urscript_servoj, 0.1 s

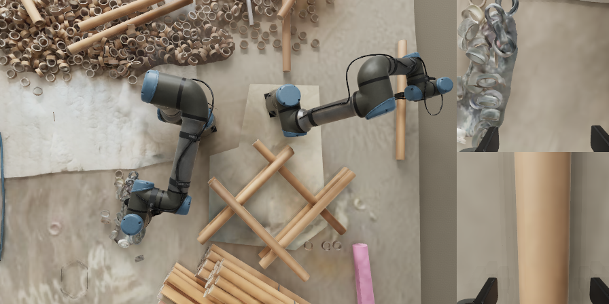R joints -181 -127 -84 -60 89 -74, -150 -903 17, 1 0 -100, -30 -95 -1, 87. L joints 62 -88 -99 -81 90 150, -366 560 263, 0 0 -100, 4 -100 0, 87. Camera -211 247 1663, 1 -7 -100, -25 -96 7
servoj([-3.1628, -2.2205, -1.4696, -1.0458, 1.5592, -1.2918]) # right
rq_move(2) # right
servoj([1.0889, -1.5404, -1.7320, -1.4106, 1.5719, 2.6206]) # left
rq_move(1) # left

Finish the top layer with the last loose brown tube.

servoj([-3.1628, -2.2260, -1.4737, -1.0361, 1.5592, -1.2918]) # right
rq_move(118) # right
rq_move(0) # left
